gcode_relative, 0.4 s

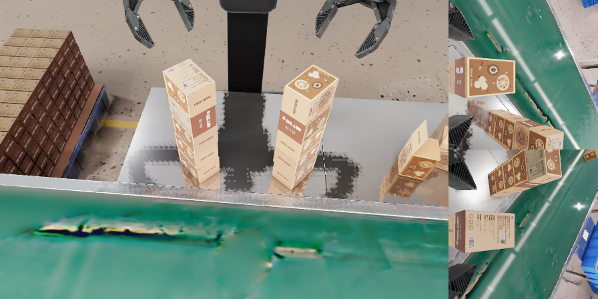R 378 -148 404, 51 49 -71, 68 -73 0, 95. L 373 201 402, 54 -46 -71, -65 -76 0, 95. Camera 1001 39 859, -60 -7 -80, -10 99 -2

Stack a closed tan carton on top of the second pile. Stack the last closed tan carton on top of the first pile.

T1 G91 G1 X-3.6 Y-2.5 Z4.8 A0.0 B0.1 C0.1 S94.6
T2 G91 G1 X-3.9 Y2.0 Z4.1 A0.0 B0.1 C0.0 S94.6
